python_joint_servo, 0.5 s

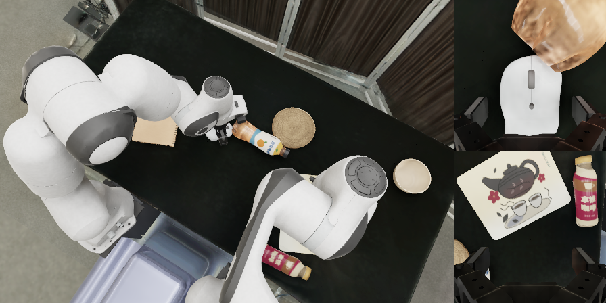R joints 0 -41 -1 -154 1 113 44, 328 -249 293, -1 2 -100, -100 -1 1, 85. L joints -16 16 -1 -146 1 162 -23, 430 116 20, 0 0 -100, -64 -77 0, 85. Camera 120 -135 1124, 23 16 -96, 58 -82 0
right.servo_j([0.007, -0.708, -0.013, -2.696, 0.010, 1.980, 0.769])
right.gripper.move(0.085)
left.servo_j([-0.286, 0.285, -0.013, -2.549, 0.020, 2.831, -0.409])
left.gripper.move(0.085)

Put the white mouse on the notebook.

left.servo_j([-0.284, 0.285, -0.015, -2.549, 0.020, 2.832, -0.409])
left.gripper.move(0.045)
